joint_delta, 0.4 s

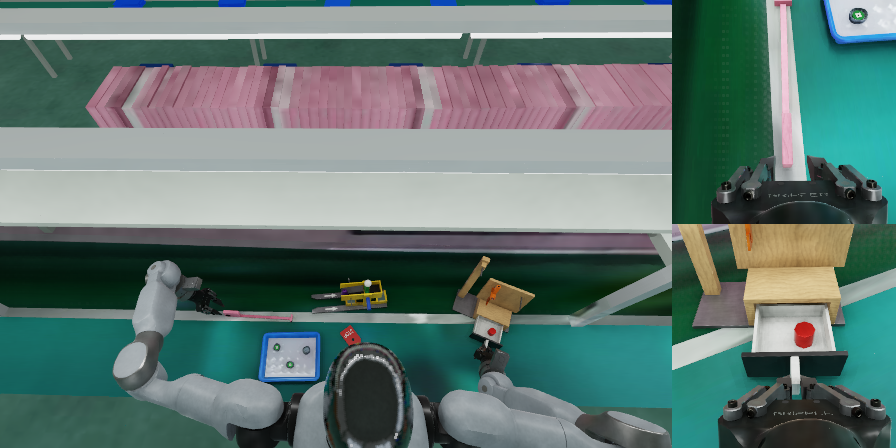R joints 0 -8 -99 121 93 20 37, 302 -496 40, 63 -28 -72, -41 -91 0, 10. L joints 20 -17 32 -58 -15 -22 81, 414 523 69, -2 -41 -91, -100 5 0, 33. Camera -81 37 1383, 57 3 -82, 2 -100 -2

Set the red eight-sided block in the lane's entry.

R501495502504499496499515 L500500500500500500500501
